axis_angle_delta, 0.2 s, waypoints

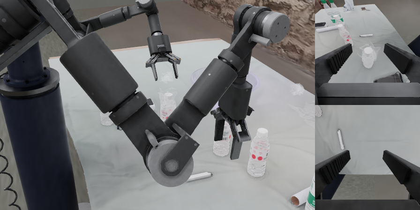R 451 -421 261, -3 0 -100, -1 -100 0, 74. L 494 99 230, -11 -81 -57, -99 15 -2, 74. Camera 41 -1032 784, 30 82 -48, 94 -35 0

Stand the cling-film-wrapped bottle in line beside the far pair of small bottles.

right position: 0.0 0.0 0.0
left position: -0.3 0.1 -0.4; rotation: 0.10 0.96 0.27 0.8
